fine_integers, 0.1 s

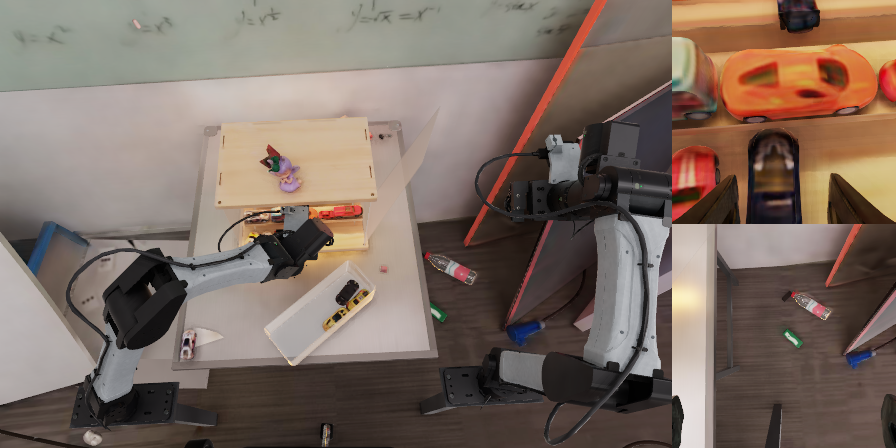R 275 -433 321, 48 0 -88, -1 -100 0, 98. L 363 20 55, 69 -4 -72, -5 -100 1, 45. Camera -93 -42 956, 47 -3 -88, -5 -100 1
27490,-43276,32084,30439,-173,7709,9809,36255,1988,5470,28863,-734,11677,4498

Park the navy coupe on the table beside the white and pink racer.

27482,-43266,32088,30443,-172,7709,9820,35934,2430,3156,29389,-982,11360,4612
